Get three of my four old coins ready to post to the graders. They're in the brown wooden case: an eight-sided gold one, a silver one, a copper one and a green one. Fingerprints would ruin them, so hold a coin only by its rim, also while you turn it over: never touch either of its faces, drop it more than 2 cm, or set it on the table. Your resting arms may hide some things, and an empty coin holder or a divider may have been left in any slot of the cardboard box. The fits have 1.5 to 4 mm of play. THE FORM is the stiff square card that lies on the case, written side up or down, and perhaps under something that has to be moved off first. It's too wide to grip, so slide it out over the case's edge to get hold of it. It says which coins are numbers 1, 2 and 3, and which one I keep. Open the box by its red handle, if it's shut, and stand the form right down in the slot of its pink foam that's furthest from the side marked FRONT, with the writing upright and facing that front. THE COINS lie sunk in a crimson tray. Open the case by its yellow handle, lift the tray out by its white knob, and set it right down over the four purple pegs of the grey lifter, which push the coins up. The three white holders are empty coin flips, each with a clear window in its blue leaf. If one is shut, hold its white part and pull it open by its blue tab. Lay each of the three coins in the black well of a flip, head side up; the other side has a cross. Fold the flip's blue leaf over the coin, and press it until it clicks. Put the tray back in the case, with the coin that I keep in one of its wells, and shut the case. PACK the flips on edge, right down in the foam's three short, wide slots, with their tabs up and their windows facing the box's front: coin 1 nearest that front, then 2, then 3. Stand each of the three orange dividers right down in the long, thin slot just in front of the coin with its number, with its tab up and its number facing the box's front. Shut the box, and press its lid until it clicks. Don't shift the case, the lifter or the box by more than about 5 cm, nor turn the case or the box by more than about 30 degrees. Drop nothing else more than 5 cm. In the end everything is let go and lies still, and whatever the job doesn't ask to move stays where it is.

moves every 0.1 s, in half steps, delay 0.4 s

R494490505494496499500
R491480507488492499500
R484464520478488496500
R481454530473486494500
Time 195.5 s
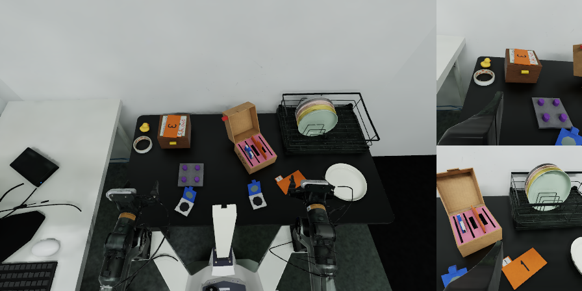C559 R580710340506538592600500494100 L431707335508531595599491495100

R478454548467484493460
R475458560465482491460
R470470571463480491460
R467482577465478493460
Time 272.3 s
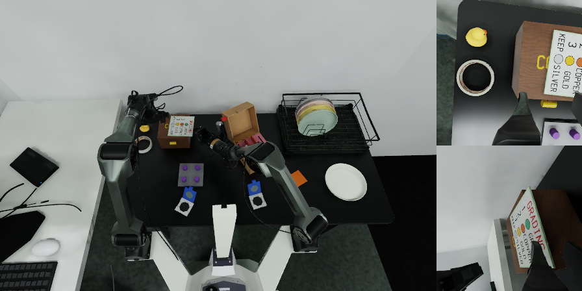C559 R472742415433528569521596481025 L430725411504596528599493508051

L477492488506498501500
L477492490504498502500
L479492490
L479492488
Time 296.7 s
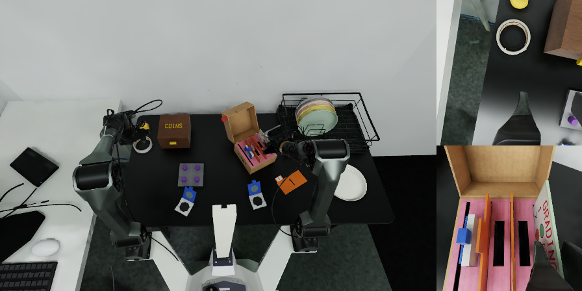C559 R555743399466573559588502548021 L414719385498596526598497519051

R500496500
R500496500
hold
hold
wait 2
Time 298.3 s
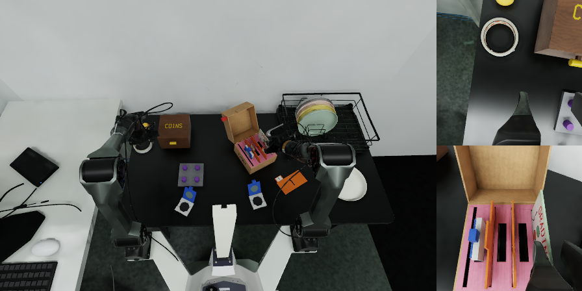C559 R556736396465571561588503548021 L424727389499597525599497514051

R511508493 L549540530502510504500
R511508493 L543534528502508504500
R510506495 L536528525502508504500
R506504497 L526520518502506502500
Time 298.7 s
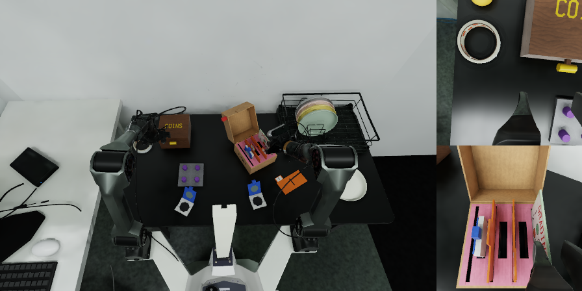C559 R556736396464571561588503548021 L433735394499597525600499509051

L521516514
L519514512
L519512512502504502500
L517512512
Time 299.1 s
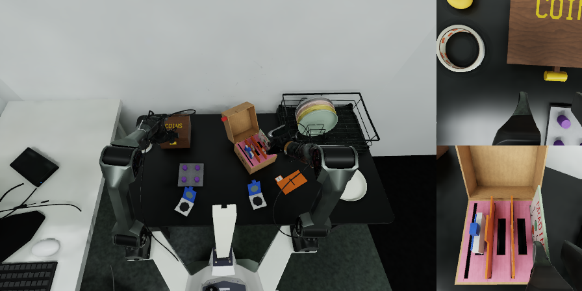C559 R558737395466572560588503548021 L439740397499597524600500504051

L515512513
L515512511504504502500
L515512511
L511508509
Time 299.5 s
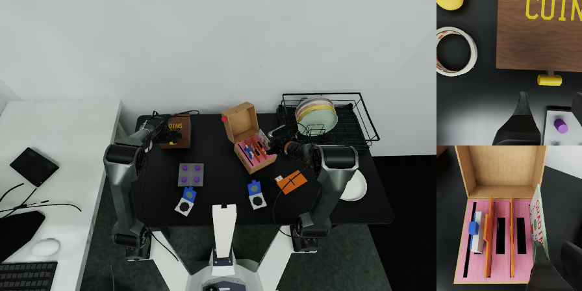C559 R558737395466572560588502548021 L442742399499597524600500503051

L507504505
L505502506
L505500506
L505500506
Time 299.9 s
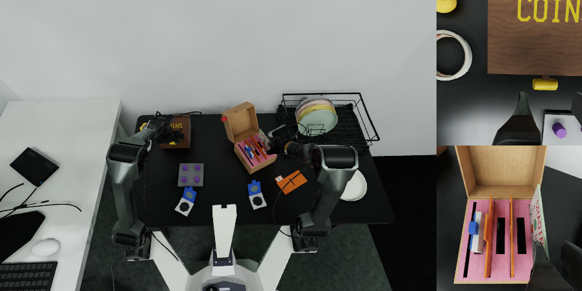C559 R558737395466572560588502547021 L444744399499597525600500502051

L503500506
L502502504
hold
hold
hold
